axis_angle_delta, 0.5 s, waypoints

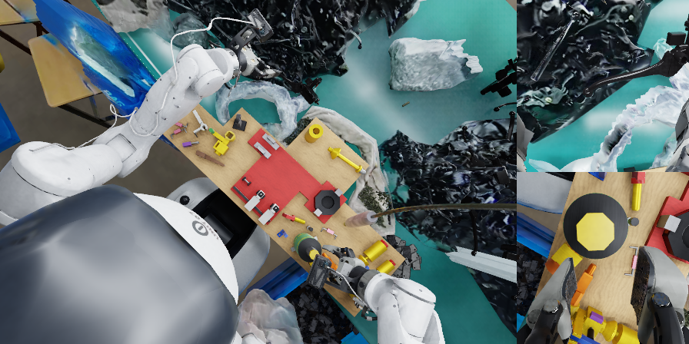R 245 -281 218, -15 48 -86, 92 38 6, 45. L 552 229 223, 80 -14 -59, -18 -98 0, 120. Camera 241 -31 985, 6 6 -100, 69 -73 0

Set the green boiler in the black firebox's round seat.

right position: -1.0 1.7 0.2; rotation: -0.42 0.87 0.27 3.2; gripper: 4.5
